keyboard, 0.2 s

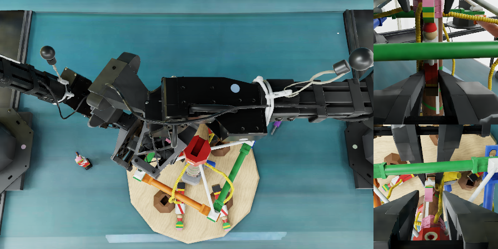R -26 555 135, -8 100 4, 53 0 85, 25. L -19 630 128, 85 -10 -52, -52 0 -85, 12. Camera 775, 1 96 28, 100 -1 0

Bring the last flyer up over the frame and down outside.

R> f5 L> x12
